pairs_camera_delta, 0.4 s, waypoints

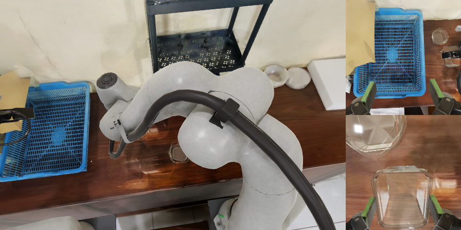R -199 52 1003, 1 47 88, 98 -17 7, 89. L -457 6 666, -5 0 100, 99 -15 5, 91. Camera 978, 0 -46 -89

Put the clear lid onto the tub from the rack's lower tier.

R: position x=-4 y=+15 z=+33 rotation rx=+0.4 ry=-0.6 rz=+0.2 grip=-19
